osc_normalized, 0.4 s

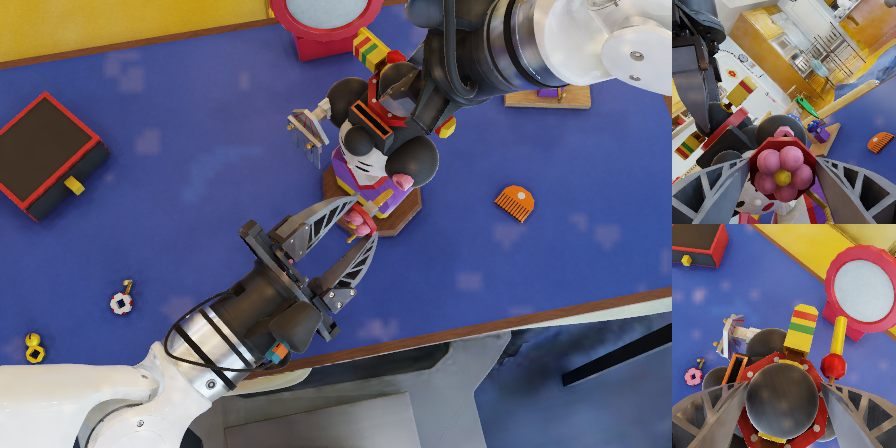R 422 -89 439, 37 42 -82, 76 -65 1, 45. L 312 -25 374, 56 -83 1, -59 -41 -70, 39. Camera 78 31 1036, 34 -5 -94, -15 -99 0

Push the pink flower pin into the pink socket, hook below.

[0.000, 0.000, 0.000, 0.000, 0.000, 0.000, 1.00, 0.036, -0.049, -0.005, -0.001, 0.005, 0.001, 1.00]
